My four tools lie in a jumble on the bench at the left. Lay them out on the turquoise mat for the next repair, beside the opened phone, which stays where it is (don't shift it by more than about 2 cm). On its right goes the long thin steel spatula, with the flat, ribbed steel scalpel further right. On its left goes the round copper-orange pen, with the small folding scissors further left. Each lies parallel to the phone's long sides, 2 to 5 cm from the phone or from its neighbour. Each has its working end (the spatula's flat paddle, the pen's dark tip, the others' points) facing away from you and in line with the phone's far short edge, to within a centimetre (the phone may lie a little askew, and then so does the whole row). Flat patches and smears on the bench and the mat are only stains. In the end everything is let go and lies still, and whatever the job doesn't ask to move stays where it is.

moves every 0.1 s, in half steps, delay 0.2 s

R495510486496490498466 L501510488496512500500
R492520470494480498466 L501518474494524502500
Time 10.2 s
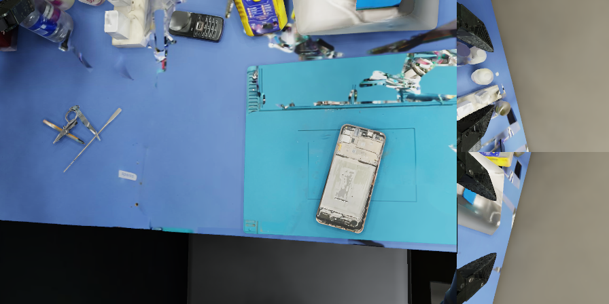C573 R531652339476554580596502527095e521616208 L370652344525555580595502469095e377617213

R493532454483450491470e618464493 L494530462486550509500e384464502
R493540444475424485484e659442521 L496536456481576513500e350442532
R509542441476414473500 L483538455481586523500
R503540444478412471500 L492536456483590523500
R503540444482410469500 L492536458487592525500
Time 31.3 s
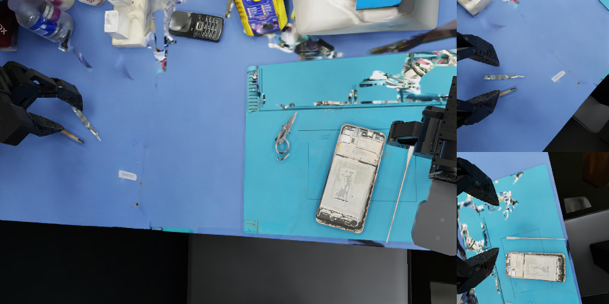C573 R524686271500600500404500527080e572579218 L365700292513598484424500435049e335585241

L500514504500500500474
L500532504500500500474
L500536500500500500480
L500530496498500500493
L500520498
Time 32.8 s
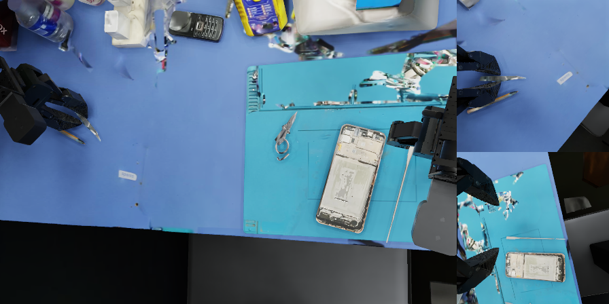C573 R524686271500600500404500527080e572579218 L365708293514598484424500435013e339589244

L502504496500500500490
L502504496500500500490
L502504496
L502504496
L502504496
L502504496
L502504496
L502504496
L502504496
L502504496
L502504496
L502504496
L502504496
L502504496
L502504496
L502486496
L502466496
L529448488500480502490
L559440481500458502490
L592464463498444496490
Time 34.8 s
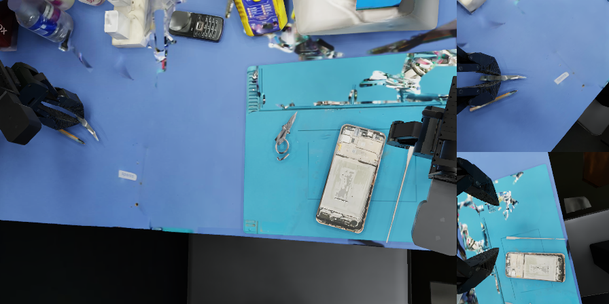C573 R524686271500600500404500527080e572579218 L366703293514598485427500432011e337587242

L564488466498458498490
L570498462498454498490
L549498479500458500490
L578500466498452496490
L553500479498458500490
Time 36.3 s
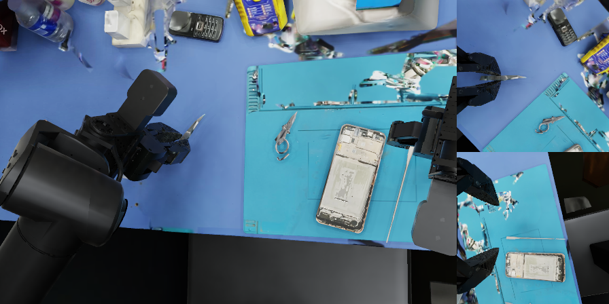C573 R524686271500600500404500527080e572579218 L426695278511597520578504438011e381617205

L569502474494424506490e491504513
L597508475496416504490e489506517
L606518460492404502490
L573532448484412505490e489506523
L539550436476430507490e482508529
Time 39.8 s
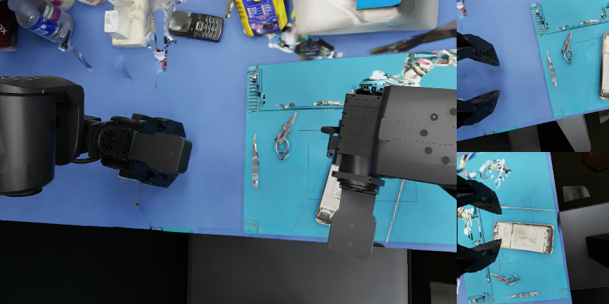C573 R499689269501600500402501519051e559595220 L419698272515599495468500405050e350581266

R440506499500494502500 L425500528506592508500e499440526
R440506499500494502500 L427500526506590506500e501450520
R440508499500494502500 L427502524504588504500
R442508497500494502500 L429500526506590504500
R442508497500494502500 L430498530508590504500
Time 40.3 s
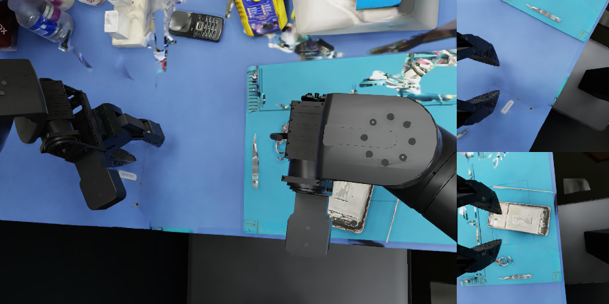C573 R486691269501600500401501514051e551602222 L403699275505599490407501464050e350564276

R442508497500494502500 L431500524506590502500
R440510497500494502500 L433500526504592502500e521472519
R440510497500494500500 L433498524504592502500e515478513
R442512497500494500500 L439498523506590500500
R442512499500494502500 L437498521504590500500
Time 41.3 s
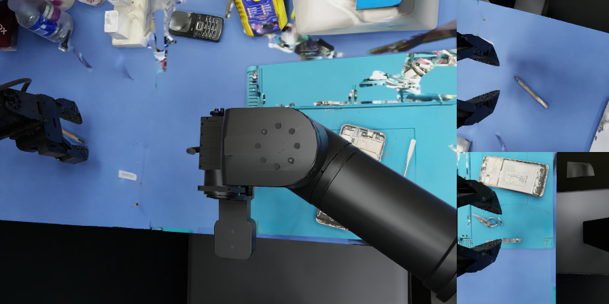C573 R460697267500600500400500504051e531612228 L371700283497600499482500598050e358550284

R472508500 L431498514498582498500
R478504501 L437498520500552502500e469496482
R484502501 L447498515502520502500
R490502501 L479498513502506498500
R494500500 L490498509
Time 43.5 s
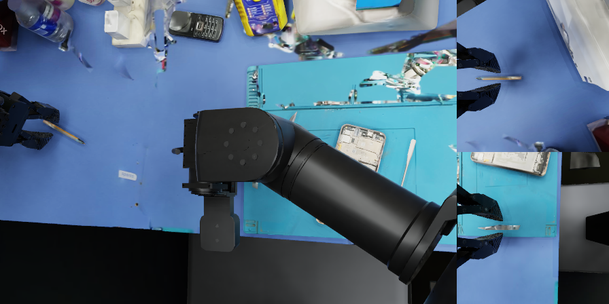C573 R453705268500600500400500503025e523613232 L354703287499600500547500589022e348552277

R498504500 L502524498e475528475
R498502500500500500491e503496512 L504522498
R498502500500500500491e503496514 L502516500
R502502504500498500490 L500510500
R502502502500500500494 L502508500e487510487
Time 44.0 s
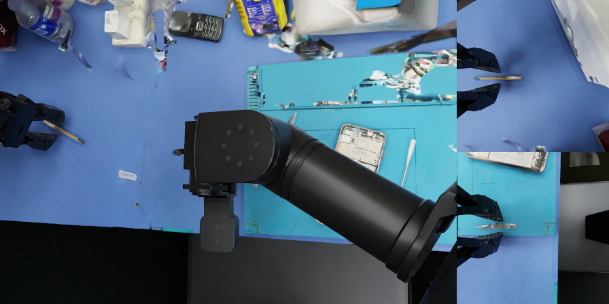C573 R452707268500600500400500503021e523613233 L354707287500600500546500589022e345556274

R500502502500500500484 L504504500500500500478e487508487
R500502502502500500485 L502502498500498500478
R496502502502500500490 L504500500500500498486
R496502502500500502491 L504500500502500498494
R496502502500502502491 L504500500500500500494
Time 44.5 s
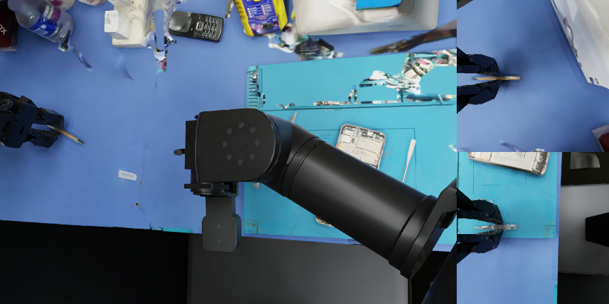C573 R453707268500600500400500502011e523613234 L354708287499600500546501589007e344557273

R496502502 L502500500500500500494
R496502502
R496502502
R496502502
R496502502
R496502502
R496502502
R496502502
R496502502
R496502502
R496502502
R496502502
R496502502
R496502502
R498484502 L504480498
R498466502 L506460498
R542458496500504500491 L548454497500486500494
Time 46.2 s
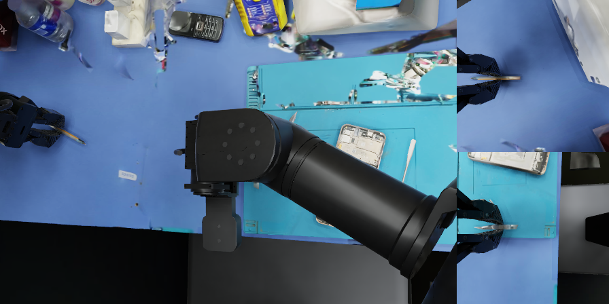C573 R453706268500600500400500502011e525612234 L354707287500600500546500589007e343557273

R582458489500506500491 L590456495500474500494
R617478488500510498491 L632472489500460498494
R627494485500512498491 L642488490502448498494e523542511
R637502482500514496491 L649500480500446496494e531564512
R637502480500514498491 L649502478498444496494
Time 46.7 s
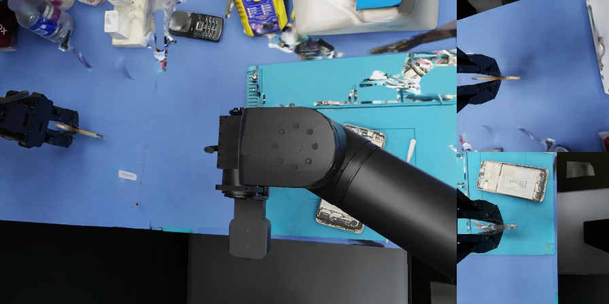C573 R468698267499600501400499508011e539608229 L372698285498600501522500598007e345554274

R635504481498514498491 L649502482500444496494
R639504480498514496491 L645502486500444496494
R637504482500514496491 L643504482500442496494
R637504480498514496491 L641504484500442498494
R621514481498510496491 L639504480498442498494
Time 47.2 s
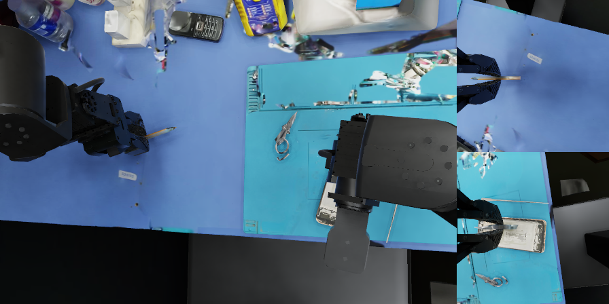C573 R501698264498600501402498520011e561593220 L408698281499600501468499595007e357572277

R607524486500508496491 L639504484500442498494
R563534486 L637506480500442498494
R532538492 L639506476498442498494e574572468
R504530494 L637504474498442498494e578570460
R498520496 L641504472498440496494
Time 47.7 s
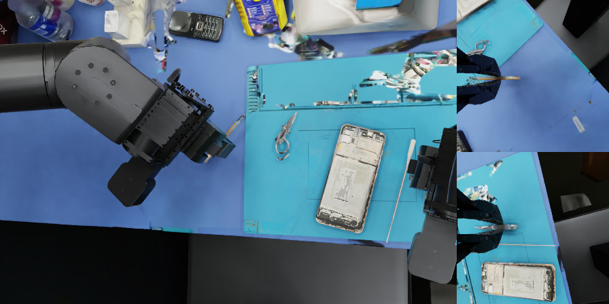C573 R524702262500600501404500527011e570582217 L440698278499600501427498568007e373587275

R498510500500498500514 L627514475498454498494
R496504498500498500514 L613522476496468498494
R498500500500500500511 L567532484498484500494
R498500500500500500505 L530538490
L504534498
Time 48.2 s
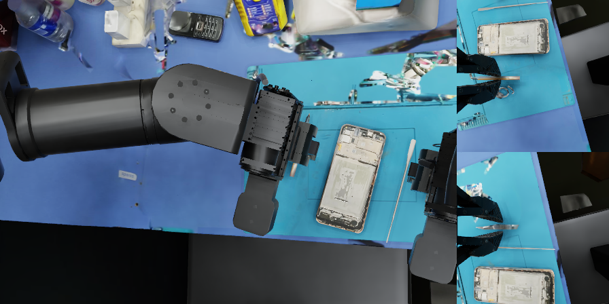C573 R524706261500600501404500527021e569584217 L474701273500600500404500528007e396601266

L502524498
L500512498500500500514
L500504496500500500514
L500500498500500500511
L500502498500500500505
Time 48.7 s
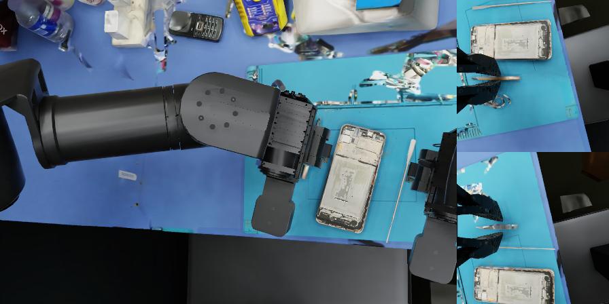C573 R524706261500600500404500527023e568584217 L476707273500600500404500527012e402602264

Le500506492
hold
hold
hold
hold
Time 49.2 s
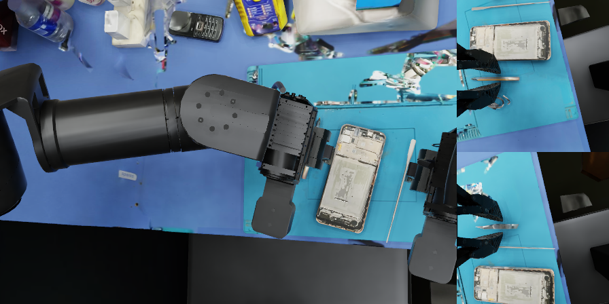C573 R524706261500600501404500527023e569584217 L477707273500600501404500527019e401603263

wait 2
R500486500 L500484500
R500472500 L500466500
R504444504500500500540 L499432510500500498540
R504422506500500500540 L493408522500500498540
R508422530500500498540 L481418549502500496540
R509430546500500498529 L468436568502500496533
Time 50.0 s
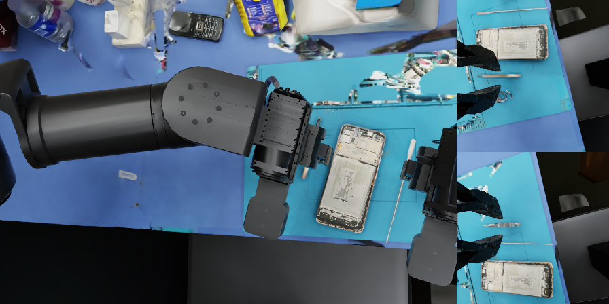C573 R523698261499600500404499527042e571580217 L474698273498600499404499527038e397602265

R505456554502500500518 L463464564502500500522
R505480546502500500509 L477482549502500500512
R501494524 L491494523
R501498512 L497498510
hold
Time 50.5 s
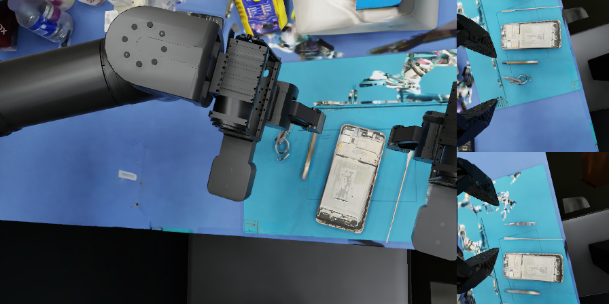C573 R524686270500600500404500527081e573576220 L468687285500600500404500527079e390597271

hold
hold
hold
hold
hold
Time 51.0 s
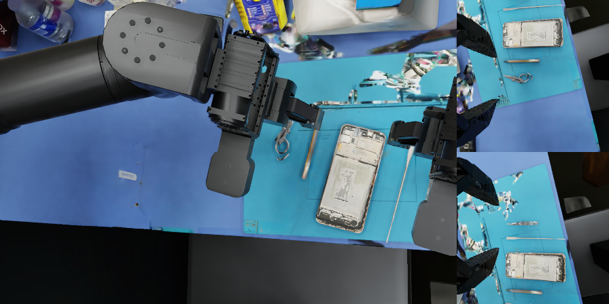C573 R524686271500600500404500527081e573576220 L467687285500600500404500527080e389596271

hold
hold
hold
hold
hold
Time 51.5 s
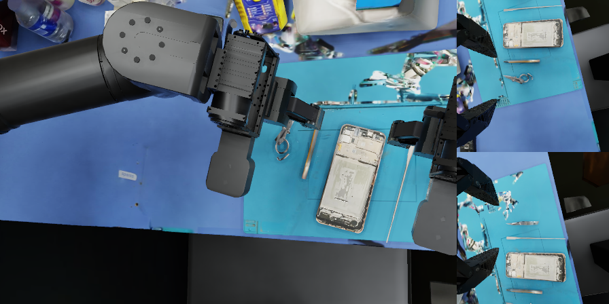C573 R524686271500600500404500527081e573576220 L468687285500600500404500527080e389596271

hold
hold
hold
hold
hold
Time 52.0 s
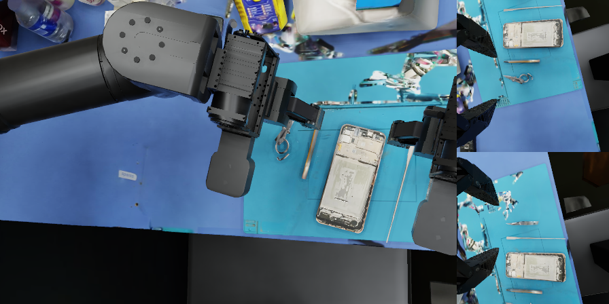C573 R524686271500600500404500527081e573576220 L468687285500600500404500527080e389596271

done
